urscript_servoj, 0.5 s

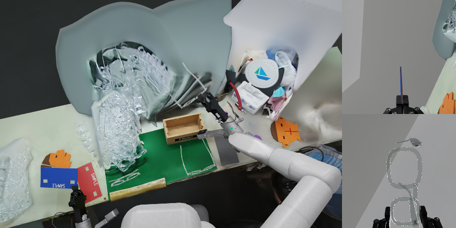R joints 81 51 -124 -85 -31 44 -58, 553 -167 305, 67 62 41, -72 43 54, 46. L joints 53 21 -3 -104 53 -2 59, 261 374 125, 92 20 32, 36 -21 -91, 3. Camera 73 -12 1133, 44 -2 -90, -6 -100 -1
servoj([1.4210, 0.8936, -2.1670, -1.4796, -0.5495, 0.7608, -1.0084]) # right
rq_move(89) # right
servoj([0.9328, 0.3595, -0.0564, -1.8156, 0.9202, -0.0386, 1.0323]) # left
rq_move(246) # left

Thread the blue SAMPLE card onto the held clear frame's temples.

rq_move(253) # right
servoj([0.4559, 0.6301, 0.2133, -2.0325, 0.7014, -0.2229, 1.1855]) # left
rq_move(255) # left
